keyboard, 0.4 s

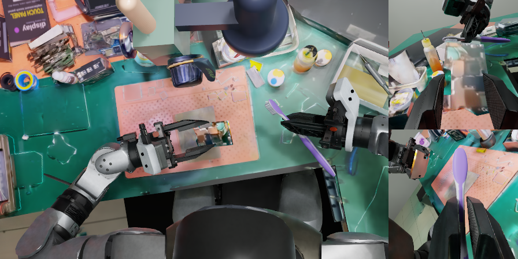R 64 751 35, -94 28 17, 32 68 66, 7. L -75 737 11, 97 5 26, 24 23 -94, 35. Camera 865, -13 99 3, 99 13 0

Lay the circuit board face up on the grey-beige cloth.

R> f19 w6 i5 e1 l10 x7 L> a10 f19 w2 k4 q1 j7 x35
